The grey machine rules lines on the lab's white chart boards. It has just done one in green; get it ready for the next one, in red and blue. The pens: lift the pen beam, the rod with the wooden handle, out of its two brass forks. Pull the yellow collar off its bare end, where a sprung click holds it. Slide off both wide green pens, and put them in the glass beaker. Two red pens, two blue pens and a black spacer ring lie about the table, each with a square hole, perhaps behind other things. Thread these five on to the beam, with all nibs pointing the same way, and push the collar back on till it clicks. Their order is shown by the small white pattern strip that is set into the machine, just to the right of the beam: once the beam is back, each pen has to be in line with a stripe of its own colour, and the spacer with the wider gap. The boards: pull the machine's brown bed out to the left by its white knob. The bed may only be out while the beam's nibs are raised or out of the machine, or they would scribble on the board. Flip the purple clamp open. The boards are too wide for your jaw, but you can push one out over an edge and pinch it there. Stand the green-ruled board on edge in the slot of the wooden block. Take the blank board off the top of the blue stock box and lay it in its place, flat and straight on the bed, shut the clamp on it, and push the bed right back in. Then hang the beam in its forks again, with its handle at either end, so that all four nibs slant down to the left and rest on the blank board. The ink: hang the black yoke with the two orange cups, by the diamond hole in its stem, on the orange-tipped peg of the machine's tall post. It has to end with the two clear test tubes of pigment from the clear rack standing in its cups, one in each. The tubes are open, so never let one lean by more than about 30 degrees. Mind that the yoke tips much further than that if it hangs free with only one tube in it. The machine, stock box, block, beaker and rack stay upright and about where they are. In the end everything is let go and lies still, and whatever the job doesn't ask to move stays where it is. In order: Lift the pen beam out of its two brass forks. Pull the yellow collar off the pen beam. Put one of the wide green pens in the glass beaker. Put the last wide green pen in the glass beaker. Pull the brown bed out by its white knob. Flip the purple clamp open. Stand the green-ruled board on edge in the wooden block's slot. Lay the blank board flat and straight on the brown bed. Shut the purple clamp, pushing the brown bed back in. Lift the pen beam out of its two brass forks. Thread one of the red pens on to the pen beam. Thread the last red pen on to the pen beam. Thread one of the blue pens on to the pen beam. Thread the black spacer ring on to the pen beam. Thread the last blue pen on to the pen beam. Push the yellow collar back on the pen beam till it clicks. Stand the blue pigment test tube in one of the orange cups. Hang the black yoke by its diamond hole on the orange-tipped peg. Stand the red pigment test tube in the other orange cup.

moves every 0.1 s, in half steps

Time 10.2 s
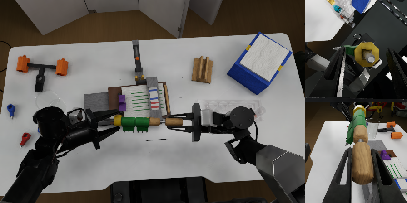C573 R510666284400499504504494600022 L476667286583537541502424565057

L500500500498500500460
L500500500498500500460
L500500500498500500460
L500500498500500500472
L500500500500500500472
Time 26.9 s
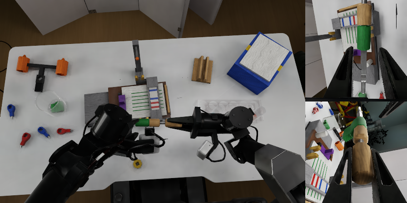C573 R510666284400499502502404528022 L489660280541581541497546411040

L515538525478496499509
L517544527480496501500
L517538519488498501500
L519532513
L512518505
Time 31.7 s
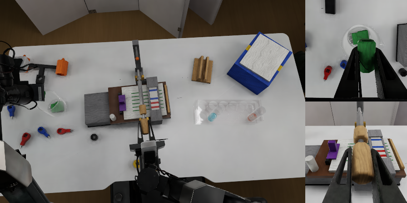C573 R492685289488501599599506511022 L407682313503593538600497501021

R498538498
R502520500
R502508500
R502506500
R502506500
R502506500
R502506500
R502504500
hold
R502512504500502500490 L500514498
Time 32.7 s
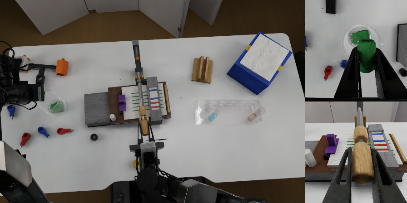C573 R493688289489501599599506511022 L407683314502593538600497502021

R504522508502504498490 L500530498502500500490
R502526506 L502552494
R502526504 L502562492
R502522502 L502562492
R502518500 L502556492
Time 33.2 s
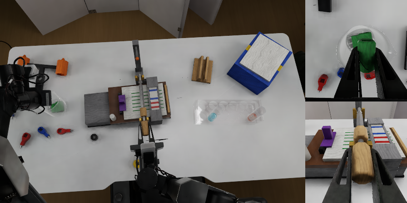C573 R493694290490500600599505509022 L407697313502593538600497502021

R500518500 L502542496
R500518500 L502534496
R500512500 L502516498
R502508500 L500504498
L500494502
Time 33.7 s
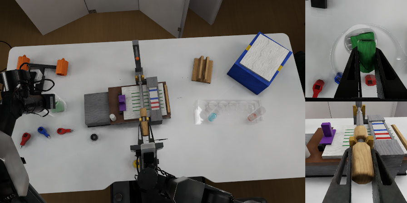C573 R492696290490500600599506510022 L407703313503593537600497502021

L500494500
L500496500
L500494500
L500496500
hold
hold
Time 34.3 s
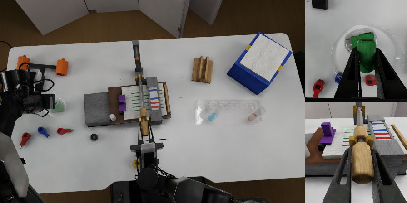C573 R493696290490500600599506510022 L407703313502593538600497502021

hold
R500500500502500500530 L500500500500500500514
R500500500502500500530 L502498500500500500510
R498500500500500500523 L500500500500500500507
hold
hold
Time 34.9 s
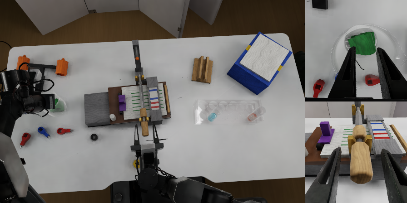C573 R493697290491500600600504509050 L407702313502593538600497502030

hold
hold
R501494478500498502500
R502492456
R503492446 L502480500
R503488450 L500460500
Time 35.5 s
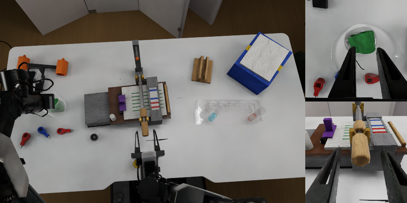C573 R494696283491500600599505509050 L407700313502593537600497502030

R509482478500502502500 L506446502502502502500
R512472501498504504500 L512444501502504502500
R518464529496508504500 L529452492502510500500
R523456547496510504500 L543462484502516500500
R544448576494516504500 L570472474504526502500
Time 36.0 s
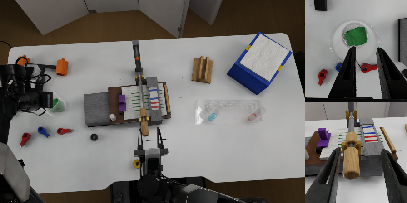C573 R498690287496503600600507504050 L412690310504592538600498494030

R561444595492522502500 L592478469506534502500
R582452611490530493500 L616492460508542500500
R592466611489534487500 L627504457508546498500
R602488608485538481500 L631512449506546498500
R607502604483538475500 L629512447508542498500
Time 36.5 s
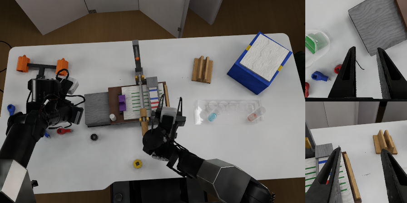C573 R516683310520512597598497480050 L437689302516590541593500463030

R611508600481536475500 L621514450508540496500
R613514596479532477500 L611516456506540494500
R617512591475526483500 L580516468504532496500
R621508589475524489500 L557514477502524496500
R626500585476520497500 L529506488502512498500
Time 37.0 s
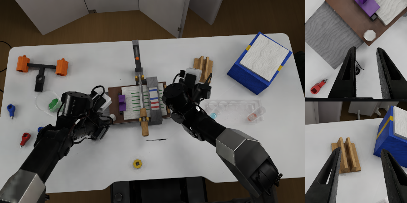C573 R546685334547526585587474459050 L461692294531587539578500438030

R626500581474516505500 L510504495
R628498577475516511500
R630496575479514515500
R634500569481512519500
R639504564481514521500
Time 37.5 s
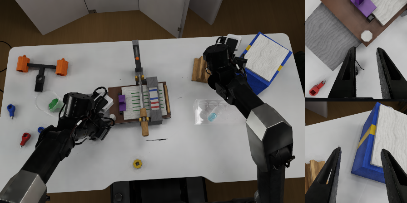C573 R576686352550548572587475457050 L461692293531587539578500437030

R633508551483514519500
R626512541487512517500
R597512525491508514500
R571510514495508510500
R532504506498504506500
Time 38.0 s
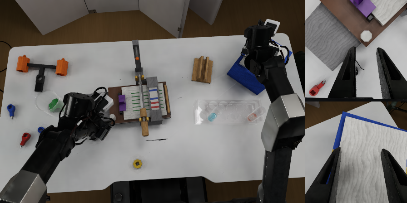C573 R600688359548560563586482452050 L461692293531587539578500437030

R508502502
hold
hold
hold
R498502500500498500530 L508518504498500498514
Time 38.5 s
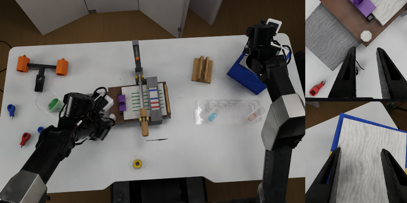C573 R601688360548561563586482452057 L462692293532586540577501437033

R500502500500498500530 L513538511496498498514
R500500498498500500517 L517548513496498498507
L517556513
R500496502 L513548513
L511542511
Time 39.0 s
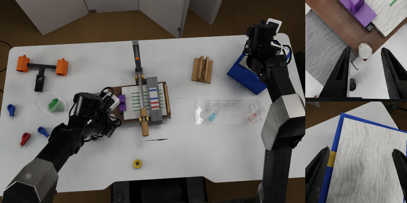C573 R601688359548561563586482452080 L465701297533586539578499437043

R502516504 L506526506
R506528506 L502514502
R506532504 L500504500
R506528502 L498504500
R506524500 L498504502
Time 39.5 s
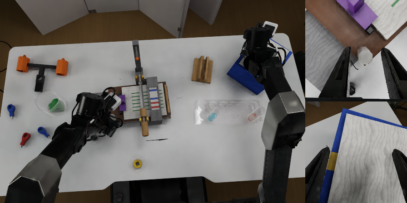C573 R601694361548561563586482452080 L466703297533586539577499437043

R504524498
R502514498
R502506498
R508506492
R517508489
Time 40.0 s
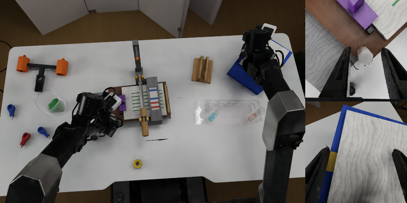C573 R601696361547560564586483452080 L466704297533586538578498437043

R527510479
R535506474
R540506470
R542506468
R538506472
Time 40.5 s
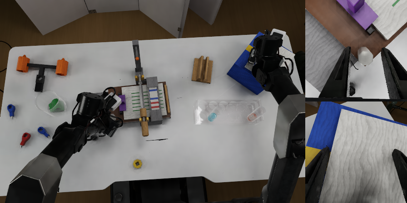C573 R607696356547560565587483453080 L466704297533586538578498437043

R533506476
R521506485
R511506491
R506506494
R504506496
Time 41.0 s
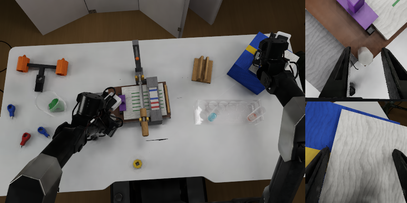C573 R611696354547560565586483452080 L466704297533586538578498437043

R504506496
R504506496
R504504496
R504504496
R504504498
R502504498
R502504498
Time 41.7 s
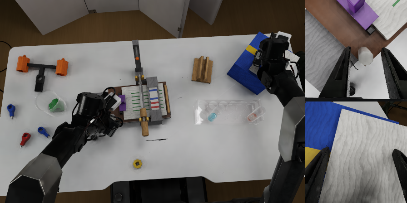C573 R611696353547561564586483452080 L466704297533586538578498437043

R502504500
R502504500
R502504500
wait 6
R486494507 L500500498498500500460
R471486516 L500500500498500500460
R465472522 L500500500500500500472
R463458522 L502500498500500500484
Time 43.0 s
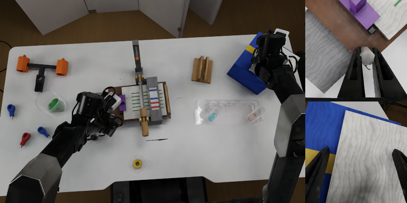C573 R609695355549563560585480452080 L466704297532587538578499437017

R469444518506496500500 L502500498500500500484
R475434517510496501500 L502500498500500500484
R481444513512498501500 L478498497
R485462509510498501500 L454496496
R488474507508498500500 L422500492
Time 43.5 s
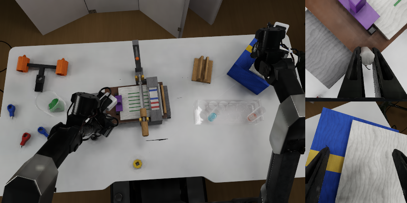C573 R607690356549563561586479453080 L461704297532587538577499437017

R488478505508498502500 L404502489
R488474505510498503500 L399500486
R488472505508498500500 L401500487
R490480503 L410500489
R494486504 L420500492
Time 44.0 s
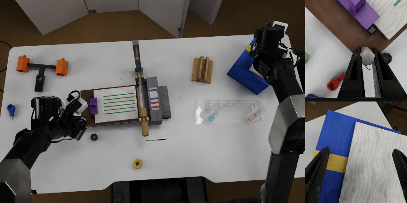C573 R606688357548562562586480453080 L438704295532586539577499437017

R498494502 L440502493
R500496500 L456502494
L478502497
L490502497
L496502498
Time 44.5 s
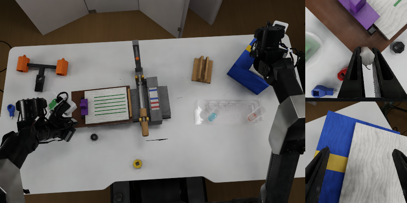C573 R606688357548562563586481453080 L432704294532586539578500437017

L496502498
L496502498
L496502498
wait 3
L500502498498500500534
L500502498498500500534
L500500502500500500526
L502496504502502500507
L502498504
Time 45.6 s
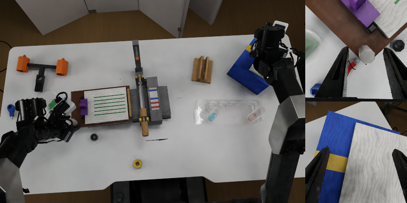C573 R606688357548561563586481453080 L431704293532587538578498438049

hold
hold
L498478496
L494456492
L496438498502492500500
L502426506502486502500
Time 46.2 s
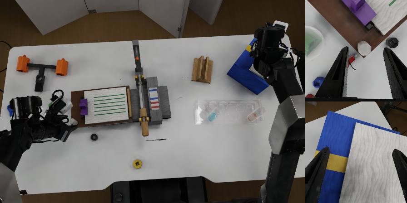C573 R606688357548561563586481453080 L430697292531588537580497440049

L515438519500470504500
L526452531498458504500
L532476538500450504500
L532494546504444502500
L526508543504446502500
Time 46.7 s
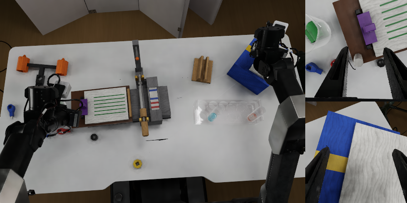C573 R606688357548561563586481453080 L435689301509588546599498483049

L518510543506448504500
L508508536508460502500
L504508528506474500500
L501504514502488500500
L502500506
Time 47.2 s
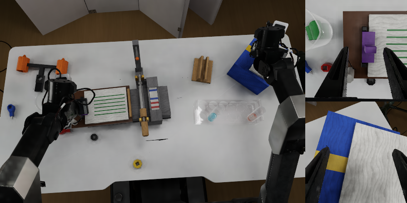C573 R606688357548561563586481453080 L436691307495587550599499511049

hold
hold
hold
L500514500
L500530496498498498500
L498538492
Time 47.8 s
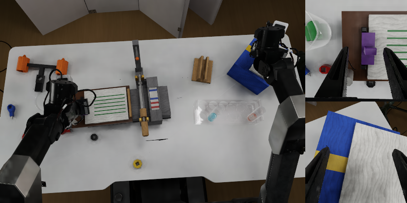C573 R606688357548561563586481453080 L436693308495586550599499511049

L496536494
L490524495
L486516495
L474508497
L468502494
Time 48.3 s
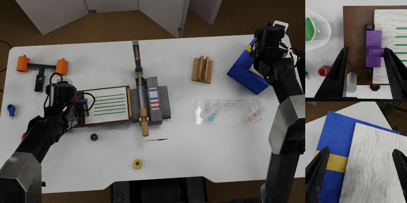C573 R606688357548561563586481453080 L434699307496587549599499510049

L460504494
L454506494
L458520492
L466530492
L482524491
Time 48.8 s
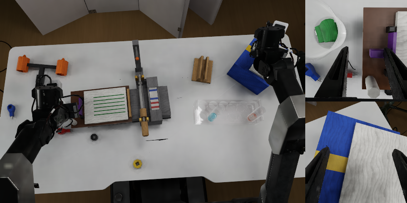C573 R606688357548561563586481453080 L425700307496586551599499511049

L494514492
L496514492
L496514492
L496514492
L496514492
L496514492
L496512492
L496512492
L498512492
L496512492
L496512492
L496512492
L496512492
L498512492
L496512492
L496512492
